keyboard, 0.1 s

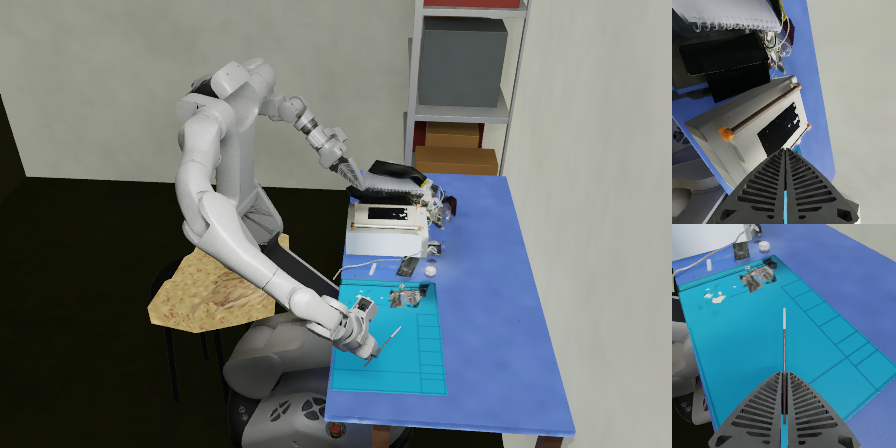R 100 1229 1198, 35 81 47, 81 -1 -59, 4. L 83 1085 1810, 66 65 -38, 56 -76 -33, 0. Camera 1286, 0 56 83, 100 0 0

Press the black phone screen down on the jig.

R> a1 f8 s2 x4
